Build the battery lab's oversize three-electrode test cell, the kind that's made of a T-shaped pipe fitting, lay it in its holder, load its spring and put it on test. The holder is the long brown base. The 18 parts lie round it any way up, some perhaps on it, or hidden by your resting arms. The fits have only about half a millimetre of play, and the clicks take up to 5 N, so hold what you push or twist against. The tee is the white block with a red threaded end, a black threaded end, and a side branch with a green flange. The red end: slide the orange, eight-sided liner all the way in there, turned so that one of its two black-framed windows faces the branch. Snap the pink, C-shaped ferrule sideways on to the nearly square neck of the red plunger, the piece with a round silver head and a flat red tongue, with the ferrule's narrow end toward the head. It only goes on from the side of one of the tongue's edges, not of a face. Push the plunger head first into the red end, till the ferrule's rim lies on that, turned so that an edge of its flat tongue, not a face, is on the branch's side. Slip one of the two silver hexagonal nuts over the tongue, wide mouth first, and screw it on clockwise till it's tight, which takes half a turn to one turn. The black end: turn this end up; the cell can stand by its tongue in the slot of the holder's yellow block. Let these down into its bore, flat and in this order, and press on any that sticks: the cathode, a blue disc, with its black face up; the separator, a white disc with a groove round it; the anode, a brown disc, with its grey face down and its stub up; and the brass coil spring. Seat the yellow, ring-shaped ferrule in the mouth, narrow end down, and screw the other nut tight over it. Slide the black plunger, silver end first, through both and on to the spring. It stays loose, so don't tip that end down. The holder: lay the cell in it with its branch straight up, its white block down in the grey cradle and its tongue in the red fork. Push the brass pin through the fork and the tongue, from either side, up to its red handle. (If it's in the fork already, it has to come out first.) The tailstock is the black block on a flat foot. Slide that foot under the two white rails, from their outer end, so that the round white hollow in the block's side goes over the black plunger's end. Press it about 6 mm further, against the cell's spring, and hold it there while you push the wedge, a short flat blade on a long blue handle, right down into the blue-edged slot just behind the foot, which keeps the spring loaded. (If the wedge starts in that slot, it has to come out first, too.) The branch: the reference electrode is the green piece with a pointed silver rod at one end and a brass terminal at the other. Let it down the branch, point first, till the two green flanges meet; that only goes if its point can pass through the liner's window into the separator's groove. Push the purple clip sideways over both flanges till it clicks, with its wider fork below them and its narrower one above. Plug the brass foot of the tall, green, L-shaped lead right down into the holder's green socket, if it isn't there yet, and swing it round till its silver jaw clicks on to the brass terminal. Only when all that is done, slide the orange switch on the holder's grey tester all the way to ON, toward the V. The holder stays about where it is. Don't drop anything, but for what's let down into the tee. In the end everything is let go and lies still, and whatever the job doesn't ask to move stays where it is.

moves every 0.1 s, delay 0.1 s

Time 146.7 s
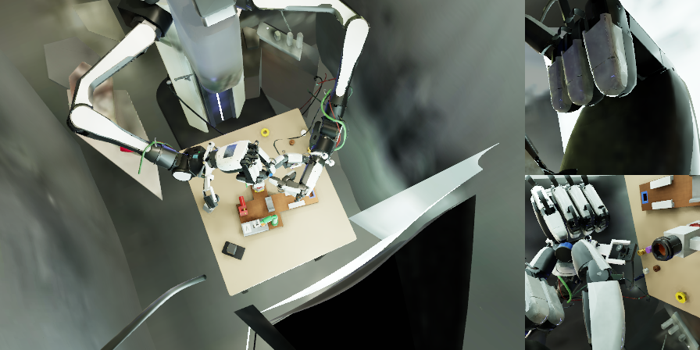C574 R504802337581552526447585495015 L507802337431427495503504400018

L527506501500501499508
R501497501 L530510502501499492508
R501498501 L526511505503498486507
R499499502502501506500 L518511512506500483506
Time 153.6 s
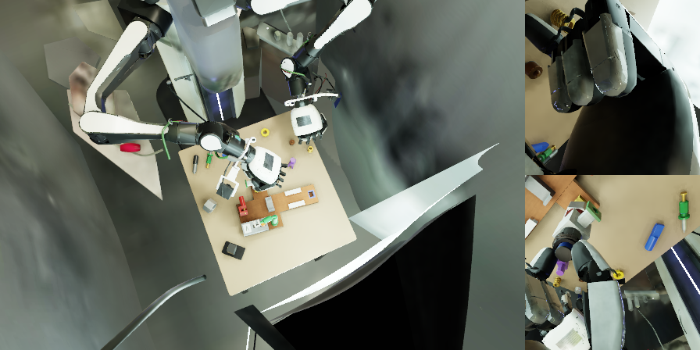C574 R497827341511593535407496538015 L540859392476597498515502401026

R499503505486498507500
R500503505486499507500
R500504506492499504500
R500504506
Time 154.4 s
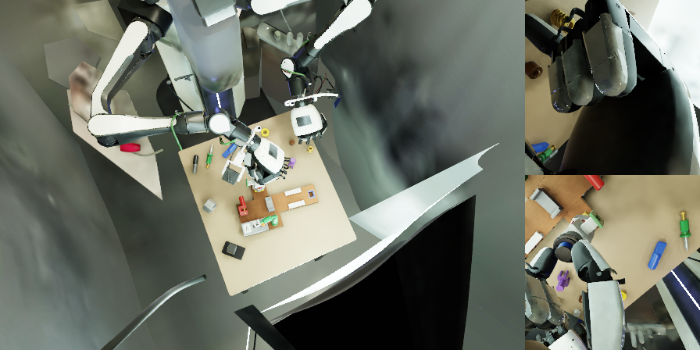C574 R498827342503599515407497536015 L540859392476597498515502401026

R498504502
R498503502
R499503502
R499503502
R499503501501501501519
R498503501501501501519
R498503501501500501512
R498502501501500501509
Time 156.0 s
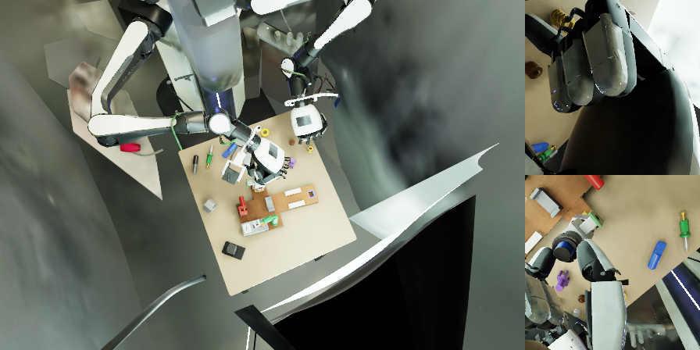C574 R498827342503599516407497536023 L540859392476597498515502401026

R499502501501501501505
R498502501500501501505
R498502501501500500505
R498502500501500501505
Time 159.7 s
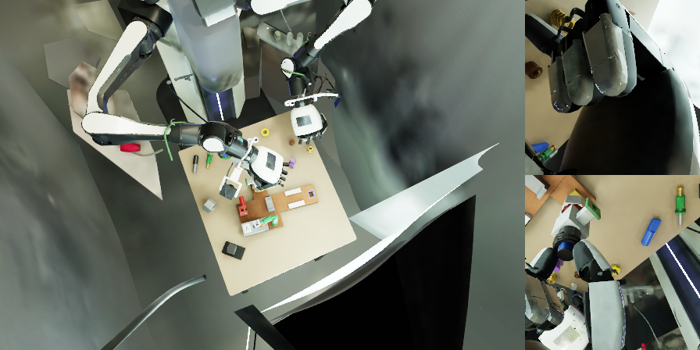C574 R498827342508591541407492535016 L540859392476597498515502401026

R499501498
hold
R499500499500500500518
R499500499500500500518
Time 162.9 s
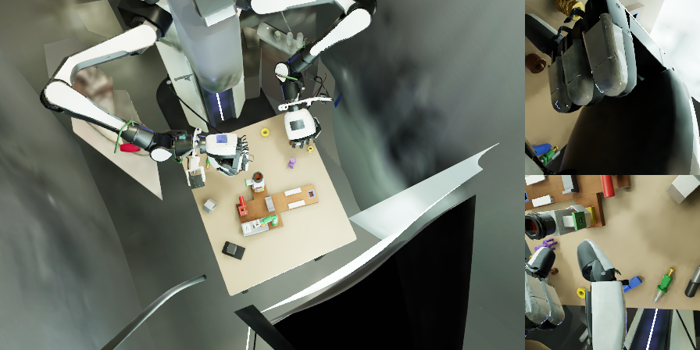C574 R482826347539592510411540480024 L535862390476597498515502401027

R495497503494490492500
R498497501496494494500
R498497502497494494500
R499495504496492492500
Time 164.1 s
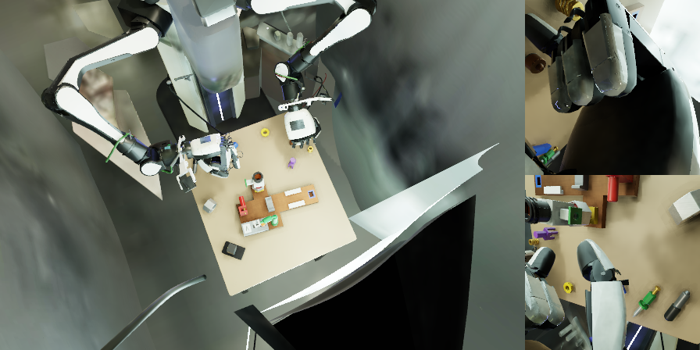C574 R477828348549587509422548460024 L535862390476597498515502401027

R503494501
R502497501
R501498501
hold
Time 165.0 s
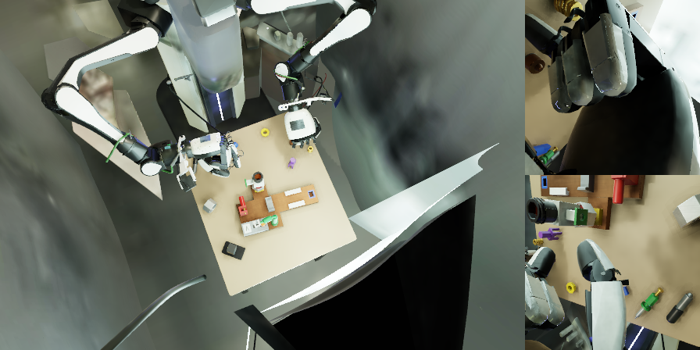C574 R478827348551586508423549459024 L535862390476597497515501401019

hold
hold
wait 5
L498485497
L496469495
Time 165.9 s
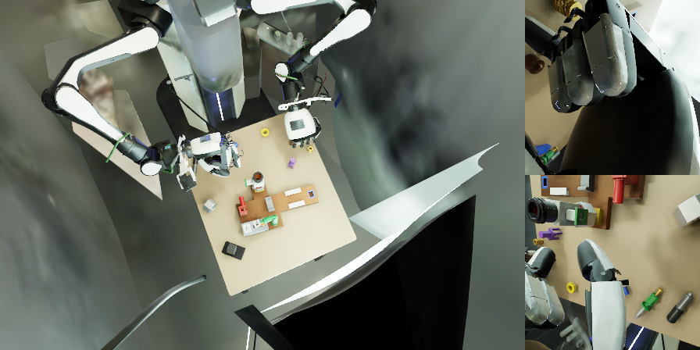C574 R478827348551586508423549459024 L535861390476597498515502401014

L486459480497500503500
L479457468495499505500
L472460461495500507500
L468461459495500507500
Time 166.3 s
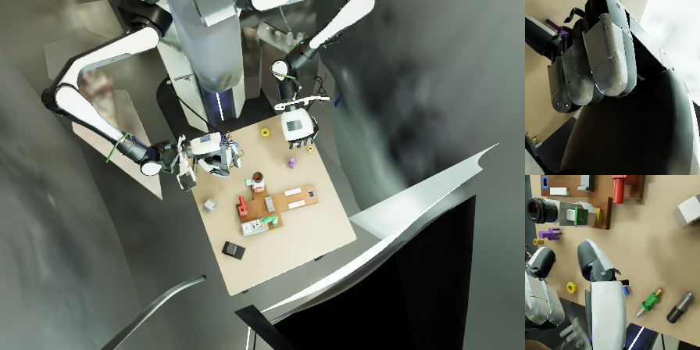C574 R478827348551586508423549459024 L531851385475597498516503401014

L467462458494500508500
L464464457494501508500
L465466457495501507500
L464467456496500507500
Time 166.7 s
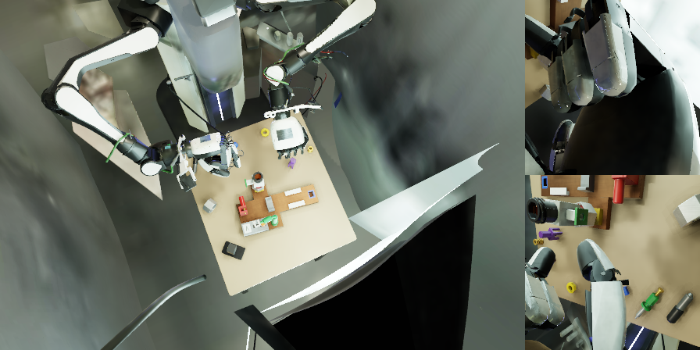C574 R478827348551586508423549459024 L519836370466594495517501401014

L467471460496501506500
L470475464496501505500
L474479469497501505500
L476482472498500504500
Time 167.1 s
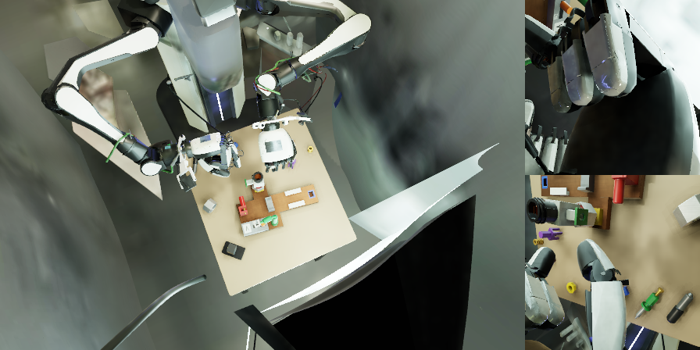C574 R478827348551586508423549459024 L509827357458591492517499402014

L479484474498500504500
L481486478498501503500
L484488482
L487491486499501502500
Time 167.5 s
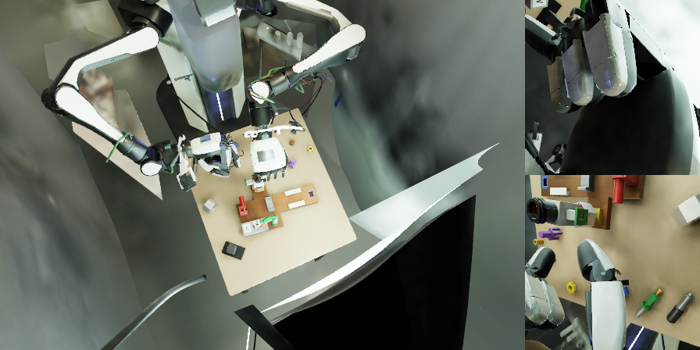C574 R478827348551586508423549459024 L502822348454588490518498402014

L492494492
L495500494
L495504494
L495505495
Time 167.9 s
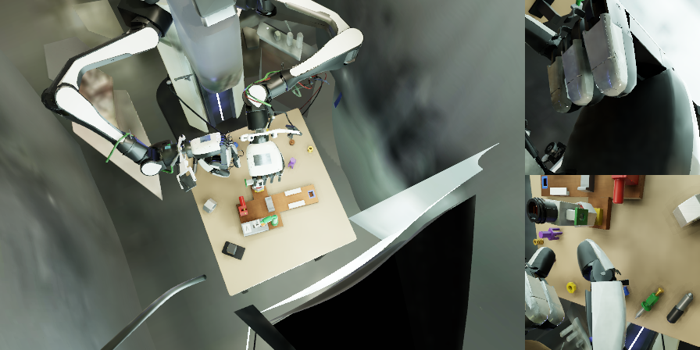C574 R478827348551586508423549459024 L500821345453588490518498402014

L495505495499500501500
L495505495
L496506495
L496505496
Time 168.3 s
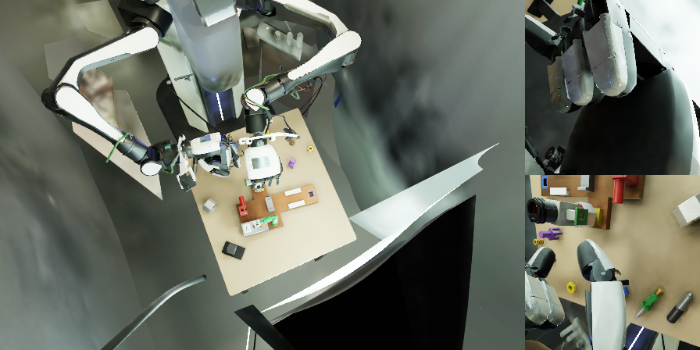C574 R478827348551586508423549459024 L498823344453587489518497402014

L497502498
L498500499
hold
hold
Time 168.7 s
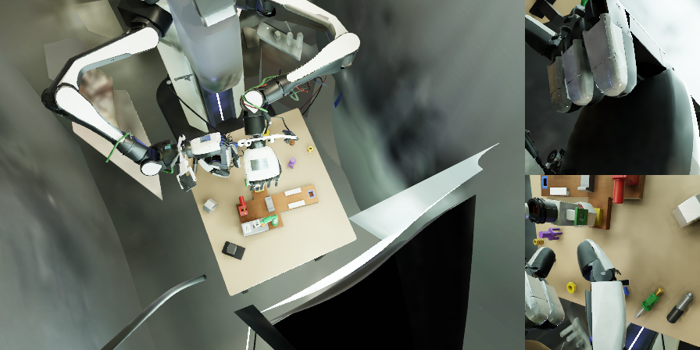C574 R478827348551586508423549459024 L497824343453587489518497402014

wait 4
L500500499
L500502499
L500503499501500500500
L500504500
L500505500
L500506501
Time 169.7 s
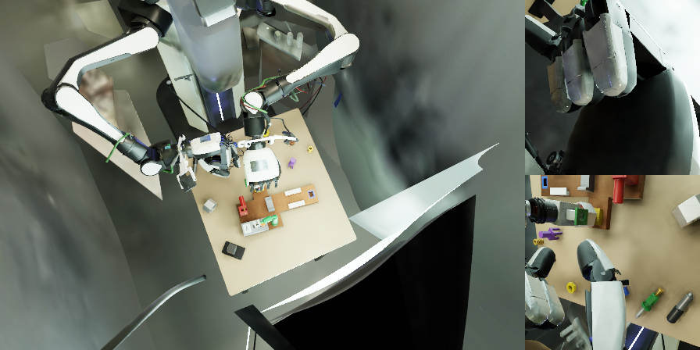C574 R478827348551586508423549459024 L497825342453587489518497402014

L500505501
L500502500
hold
hold
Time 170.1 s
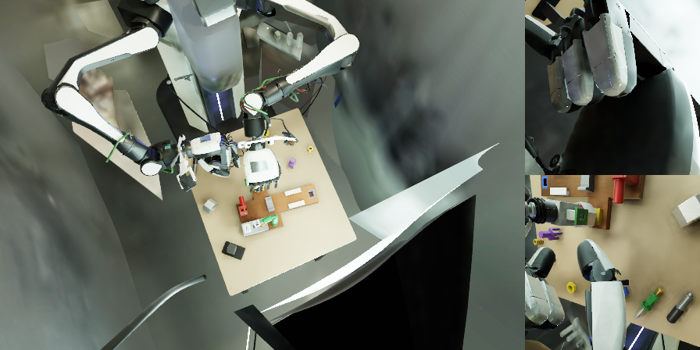C574 R478827348551586508423549459024 L497826343453587490518498402014

hold
L500501500502500493500
L499502500504500486500
L495502500504500487500
L492501500503501489500
L494501500502501489500
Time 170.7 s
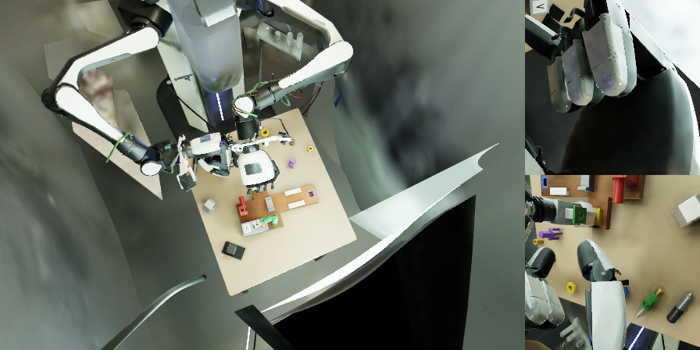C574 R478827348551586508423549459024 L498827343466594493518499402014

L495501500501500494500
L496501500
hold
hold
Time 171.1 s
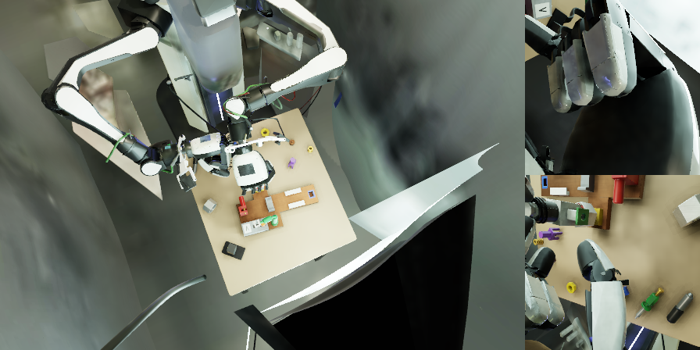C574 R478827348551586508423549459024 L496827342473596494517499401014

hold
L500500501501500500521
L500500501501500500521
L500500500500500500512
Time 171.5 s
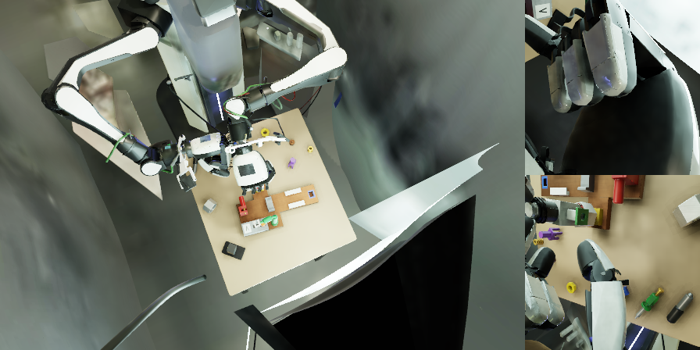C574 R478827348551586508423549459024 L496827342473596495517499401017

L500500500500500500509
L500500500500500500506
L500500500500500500505
L500500500500500500505
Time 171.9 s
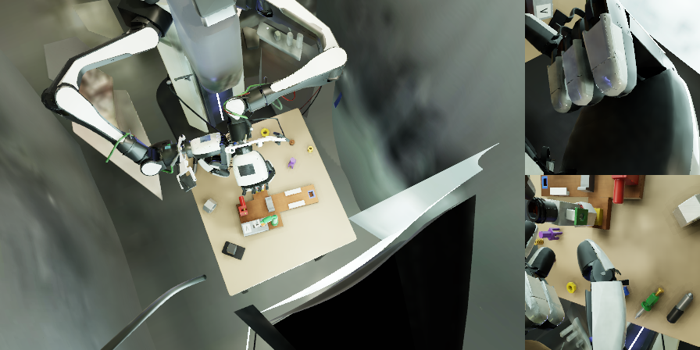C574 R478827348551586508423549459024 L496827343473596495517499401024

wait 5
R491505497 L501486502500500500506
R482510494 L503471504501500500506
R485509495 L508463507500502500505
R493506496 L514463511498503500500
R498501499 L517469514499503501500
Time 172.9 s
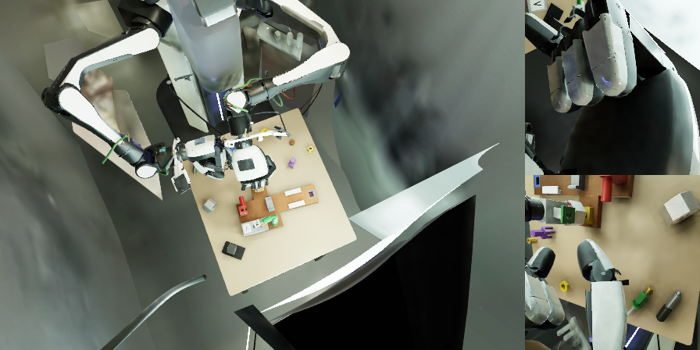C574 R474829347551586508423549459024 L497817345474597497514501401026

L522477520500503501500
L526483523499504500500
L527487525499504500500
L528497527500504501500
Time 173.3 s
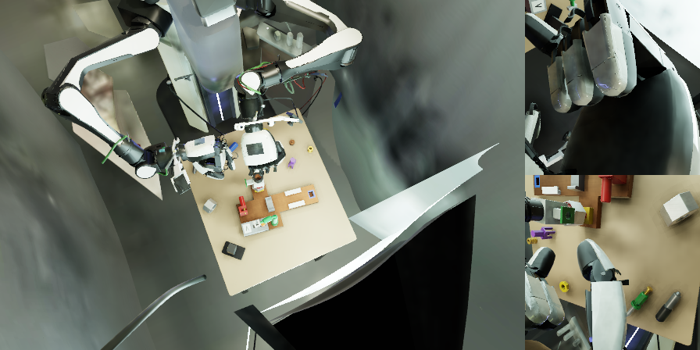C574 R474829347551586508424550459024 L504809352475597499508501400026

L529506527500505501500
L529512527500504501500
L528519526500503500500
L526525525501503500500
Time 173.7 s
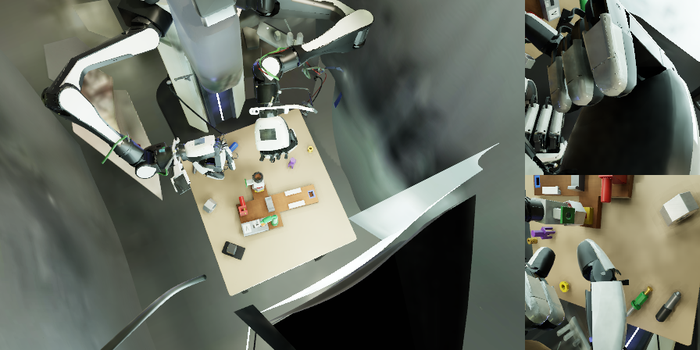C574 R474829347551586508424550459024 L513811361475597500499500400026

L524528524502503500500
L522530522501502500500
L521532520501501499500
L520532520502502499500
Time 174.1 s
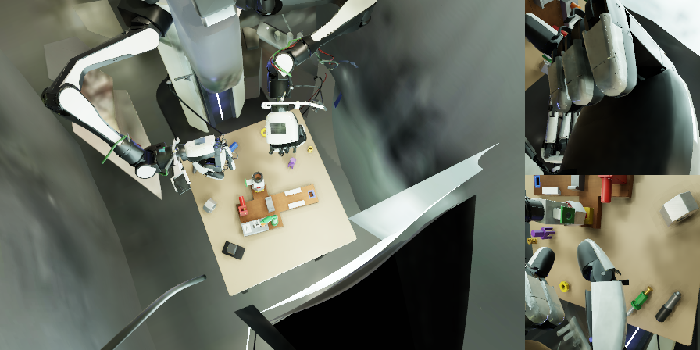C574 R474829347551586508424550459024 L519819368475597501494500400026

L518533520502503499500
L518535519502503499500
L516529517503502498500
L515530517503502497500
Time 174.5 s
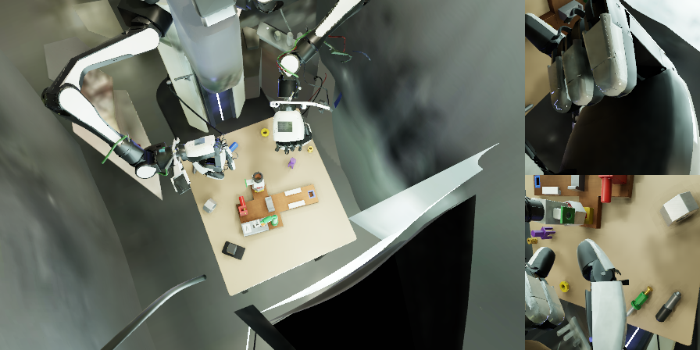C574 R474829347551586508424550459024 L525832374475597502489500401026

L515532514502502498500
L512526513503502497500
L513526513503501497500
L510526509501502499500
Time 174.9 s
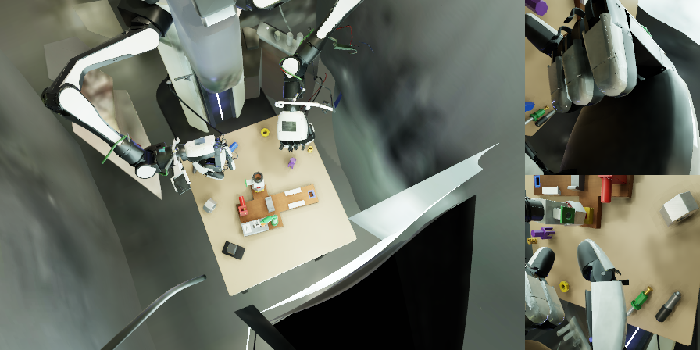C574 R474829347551586508424550459024 L529842378476597504487500401026

L510529511503502499500
L508522509502501498500
L504518506
L500515504501501499500
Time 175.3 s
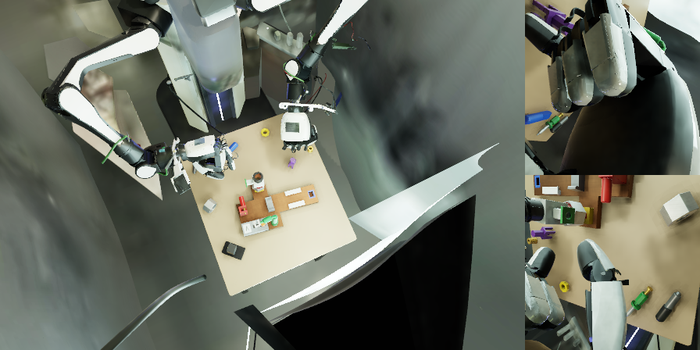C574 R474829347551586508424550459024 L532850381477597505485501401026

L497514504
L497511503
L497510502
L498509502
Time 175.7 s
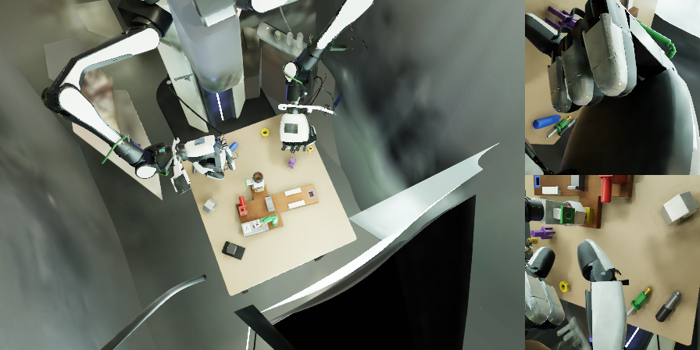C574 R474829347551586508424550459024 L531855382477597506485502401026

L498509502
L498509502
L498506501
L499503501
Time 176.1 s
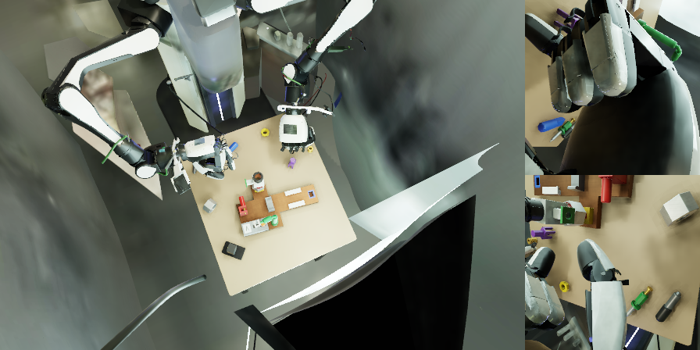C574 R474829347551586508424550459024 L531858382477597506485502401026

hold
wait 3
L496502498500501500500
L492505497
L489506497499501501500
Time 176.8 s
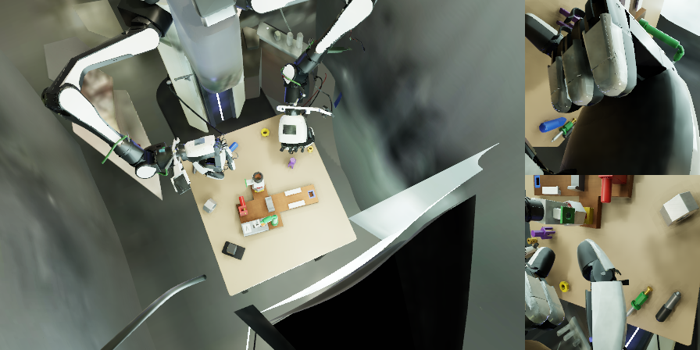C574 R474829347551586508424550459024 L530859382477597506484502401026

L489505498
L492504499
L493504500
L494505501
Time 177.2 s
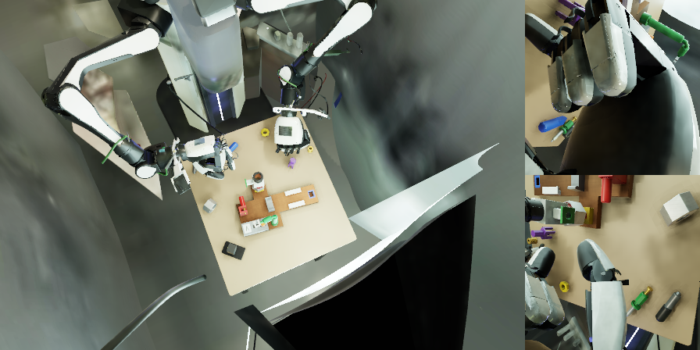C574 R474829347551586508424550459024 L527860381477597505483501401026

L493505502
L495504502
L497502501501500501479
L499501501500500500479
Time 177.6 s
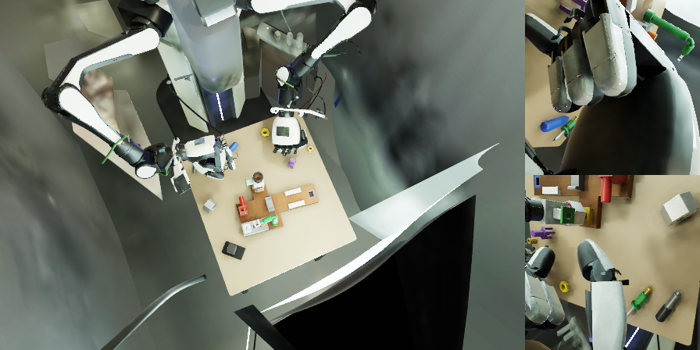C574 R474829347551586508424550459024 L525862382476597505483501401024

L500500500500500500489
hold
hold
hold
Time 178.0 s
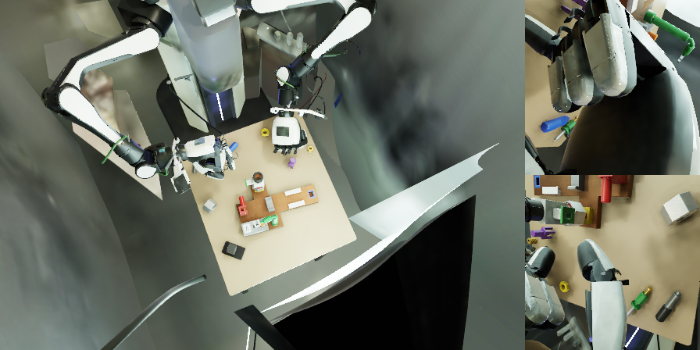C574 R474829347551586508424550459024 L525862382476597505484501401015

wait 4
L501486500
L501472499500499500500
L505460488497492501500
L508455477494485501500
L500455468493485505500
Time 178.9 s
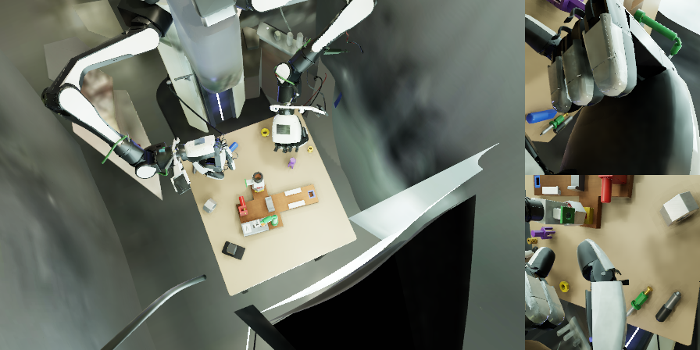C574 R474829347551586508424550459024 L526853381475597505490503401015

L489456464492487508500
L479459462493492510500
L474462461495495510500
L469466460496498509500
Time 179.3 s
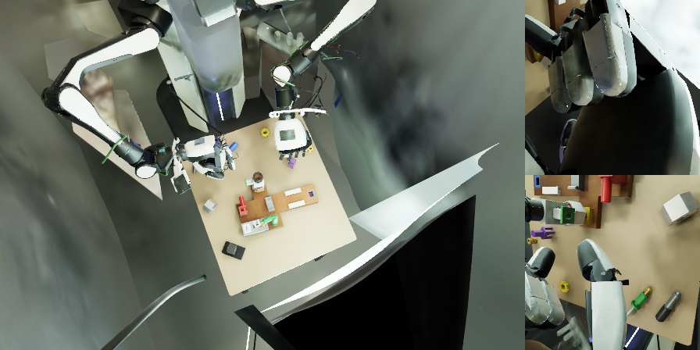C574 R474829347551586508424550459024 L523838369467594495507497400015

L466468460497500509500
L466473465499502507500
L469477469500502506500
L473481473500502504500
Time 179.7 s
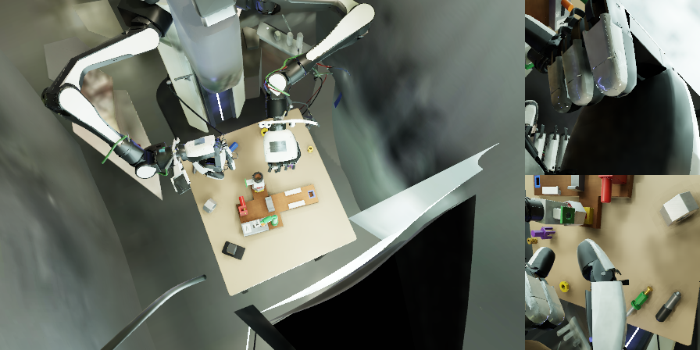C574 R474829347551586508424550459025 L512828356457590495507498400015

L475483476500502503500
L477486479501502502500
L480489482501502502500
L483491485
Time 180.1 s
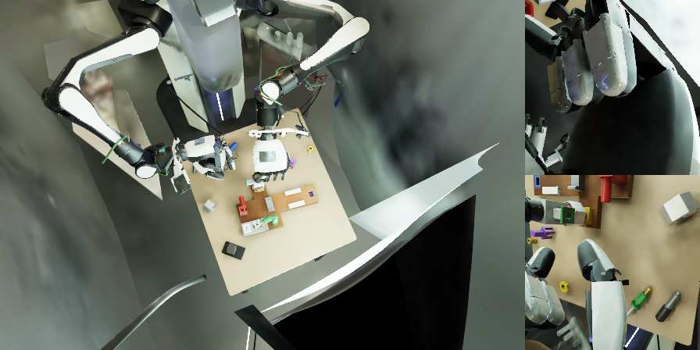C574 R474829347551586508424550459025 L504823349454589497506499400015

L486492488501501501500
L490499492
L493503494
L495506496
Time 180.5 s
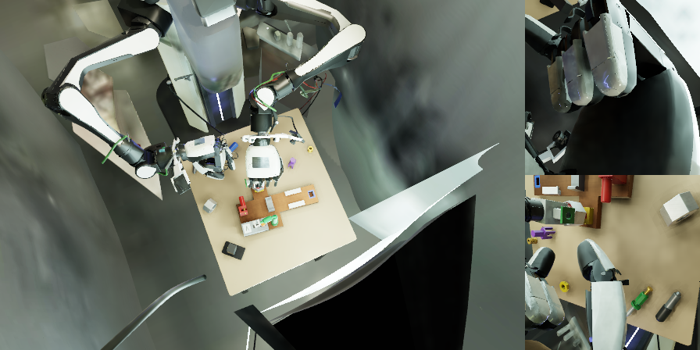C574 R474829347551586508424550459025 L499820344452588499504501400015

L495507497501501500500
L496507497
L496507497
L497505498
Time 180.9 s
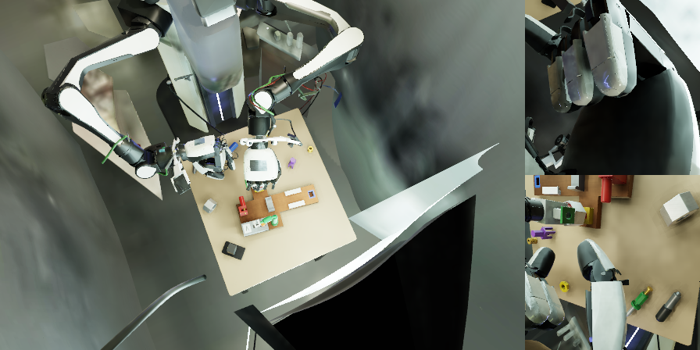C574 R474829347551586508424550459025 L498823343452588500503501400015

L498503499
hold
hold
hold
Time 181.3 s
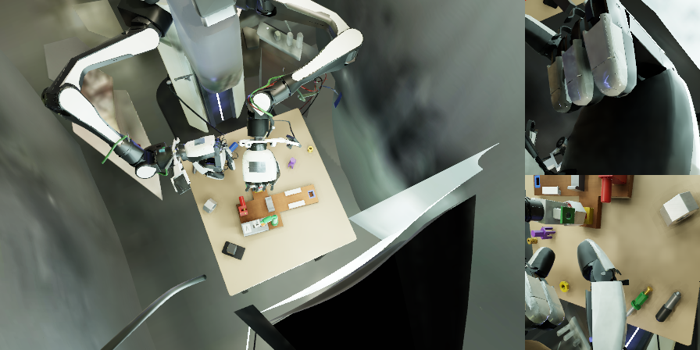C574 R474829347551586508424550459025 L497824343452588500503502400015

L500502499
L500504499
L501505499
L501505500
L501505500
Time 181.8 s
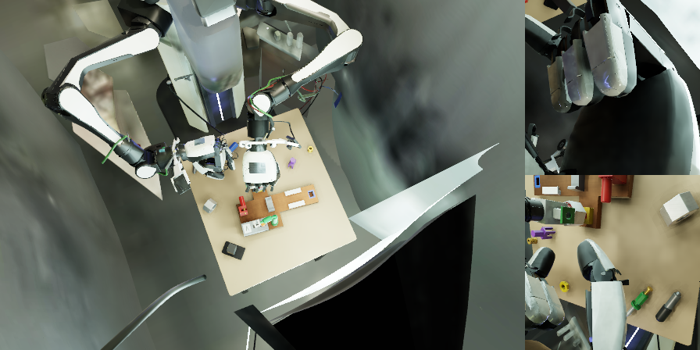C574 R474829347551586508424550459025 L497825343452588500503501400015

L501506500
L501505500500500493500
L501503500500500487500
L497502501501501487500
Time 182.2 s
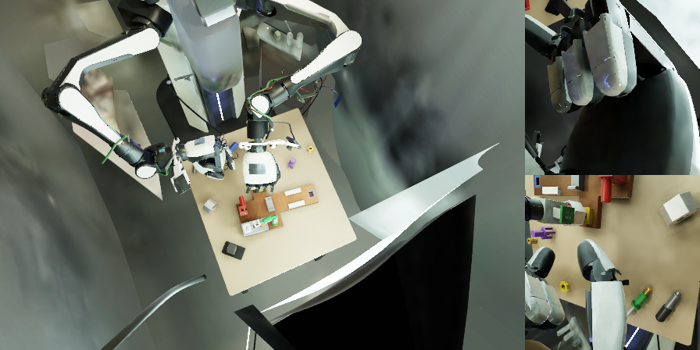C574 R474829347551586508424550459025 L498827342457590499504501400015

L494502501501501489500
L495502500501500489500
L496502500501500489500
L495502501501500493500
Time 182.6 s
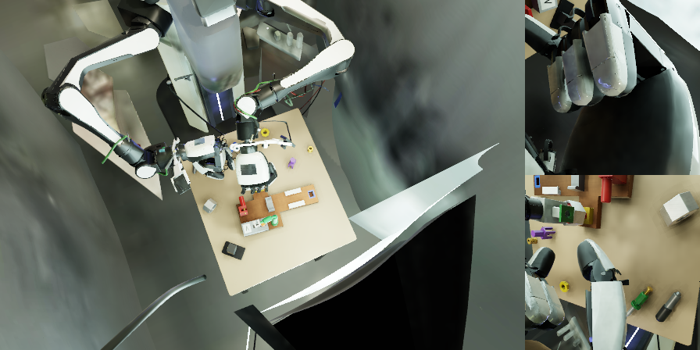C574 R474829347551586508424550459025 L497827342472596500504501400015

L496502501
L499502501
hold
hold
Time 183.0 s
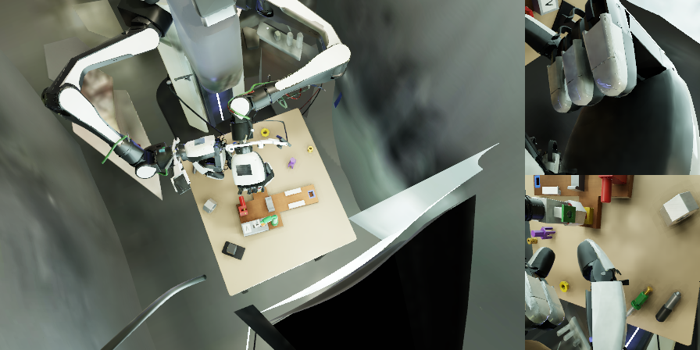C574 R474829347551586508424550459025 L496827342476597500504501400015

hold
L500501501500500500520
L500501501500500500520
L500501501500500500512
L500500500500500500509
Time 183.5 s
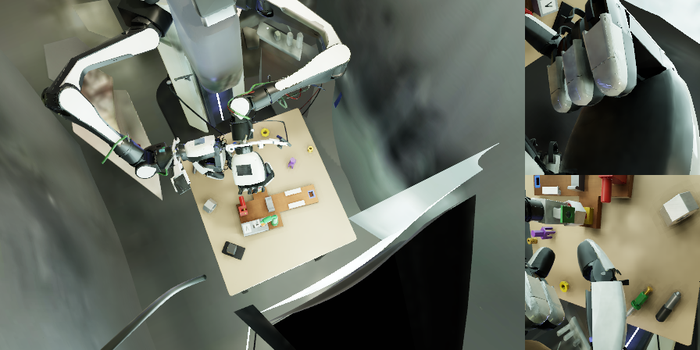C574 R474829347551586508424550459025 L497827342477597500504501400019

L500501501500500500506
L500501501500500500505
L500501501500500500505
hold
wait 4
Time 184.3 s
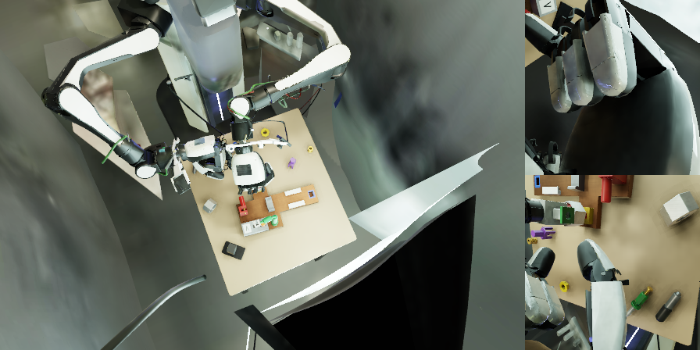C574 R474829347551586508424550459025 L497827342478597499503500400024

L503487501499500501505
L505474502498500501505
L516481507494499503505
L527493511491497505500
L533507518494495505500
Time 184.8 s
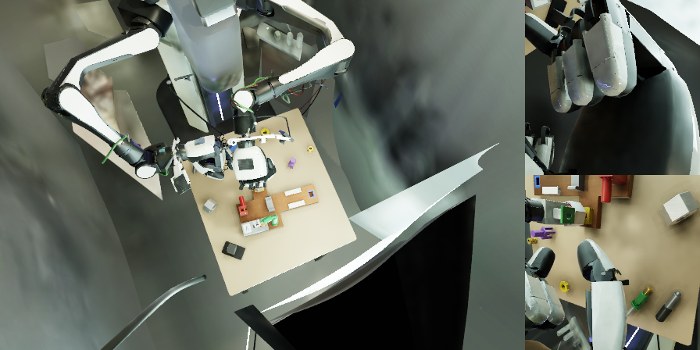C574 R474829347551586508424550459025 L498822344474596496503497400025

L537512520495495503500
L536512519495495502500
L535513520497495502500
L535514519498495501500
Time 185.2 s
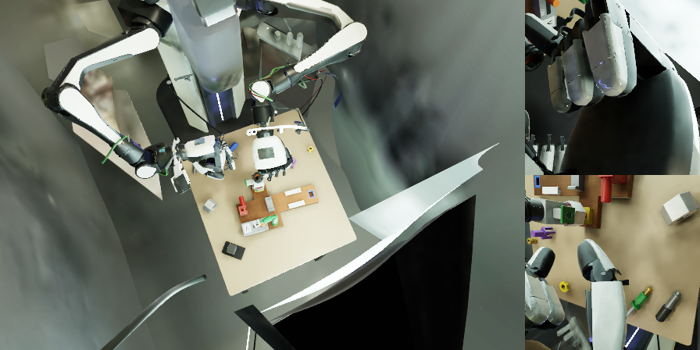C574 R474829347551586508424550459025 L510828352468594489510492401025

L534514519498495500500
L534515519499495499500
L533516519500496498500
L533516518500497497500
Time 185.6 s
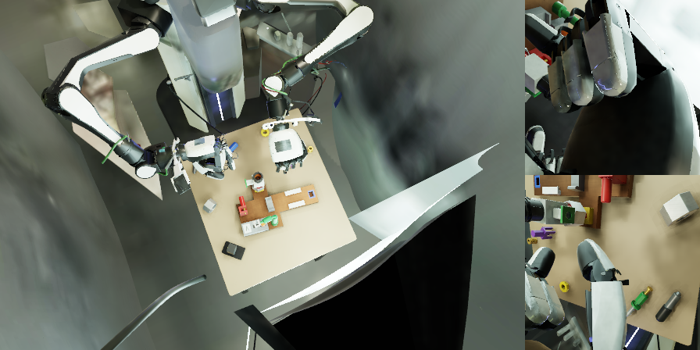C574 R474829347551586508424550459025 L521835360467593486516491402025

L531516518501497497500
L531518518502498497500
L531518517502499496500
L531519517503499495500
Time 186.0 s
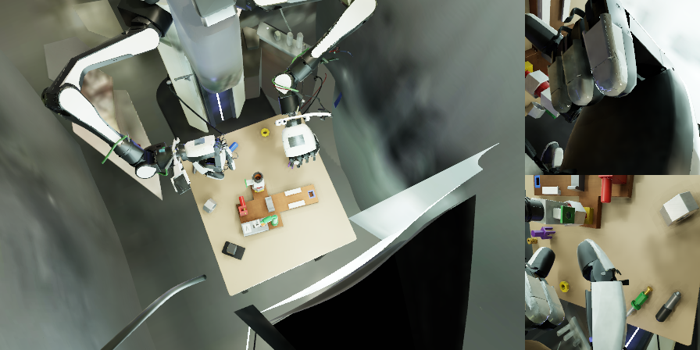C574 R474829347551586508424550459025 L531843367468594487519493402025

L530519516504499495500
L527517513503500496500
L522513510503501497500
L519510508502501497500
